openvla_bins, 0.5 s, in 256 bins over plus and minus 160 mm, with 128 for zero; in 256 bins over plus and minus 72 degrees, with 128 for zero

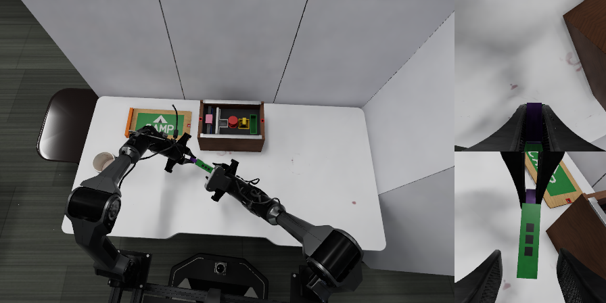R -50 70 883, -59 -32 74, 48 -88 0, 45. L -131 25 935, 53 31 79, 48 -88 2, 12. Camera 996, 0 -38 -93

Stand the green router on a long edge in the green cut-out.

111 119 151 128 125 131 114 128 128 128 128 128 128 0
